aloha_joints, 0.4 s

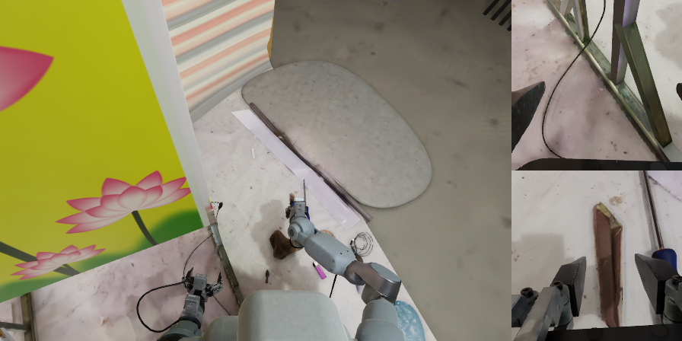R joints -27 70 -41 58 77 -13 37, 608 -143 60, 62 -3 -79, -3 -100 2, 43. L joints 116 -74 -30 -122 -10 14 -3, 290 219 224, 80 -10 -60, -14 -99 -2, 101. Camera 27 60 1549, 46 -1 -89, 1 -100 2
[2.025, -1.285, -0.517, -2.132, -0.172, 0.243, -0.052, 1.00, -0.475, 1.216, -0.708, 1.008, 1.338, -0.228, 0.639, 0.42]

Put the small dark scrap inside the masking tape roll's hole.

[2.025, -1.285, -0.517, -2.132, -0.172, 0.243, -0.052, 1.00, -0.626, 1.165, -0.636, 1.379, 1.435, -0.307, 0.961, 0.43]
